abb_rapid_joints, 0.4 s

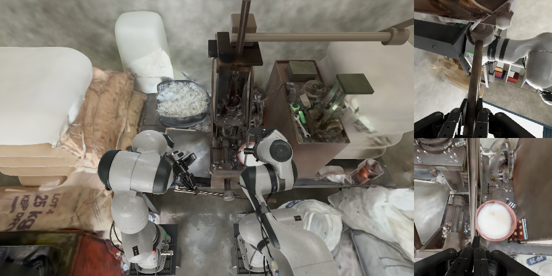R joints 8 -73 0 -166 -5 122 10, 319 -241 388, 49 -1 -87, -1 -100 0, 1. L joints -71 11 61 -145 -49 81 61, 191 38 205, -76 -58 -30, -9 -36 93, 21. Camera -171 -8 1266, 54 -1 -84, -1 -100 0
T_ROB_R: MoveAbsJ [8.5,-73.5,-0.5,-166.5,-5.3,122.0,9.6], vmax, fine, tool0;
T_ROB_R: g_MoveTo 0.6;
T_ROB_L: MoveAbsJ [-71.1,11.2,61.3,-145.2,-49.1,80.5,60.8], vmax, fine, tool0;
T_ROB_L: g_MoveTo 20.8;

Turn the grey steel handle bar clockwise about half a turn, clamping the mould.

T_ROB_R: g_MoveTo 0.4;
T_ROB_L: MoveAbsJ [-71.7,7.6,63.7,-147.7,-51.7,76.7,35.6], vmax, fine, tool0;
T_ROB_L: g_MoveTo 0.4;
